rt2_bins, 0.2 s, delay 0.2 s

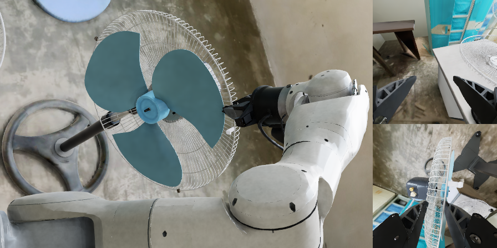R 230 -635 443, 29 6 -96, -45 89 -8, 32. L 459 318 120, 80 -19 -57, -25 -97 -3, 82. Camera -20 4 1150, 23 -57 -79, -16 -82 55

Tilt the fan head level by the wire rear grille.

0 125 134 126 121 125 129 255 128 128 128 128 128 128 0
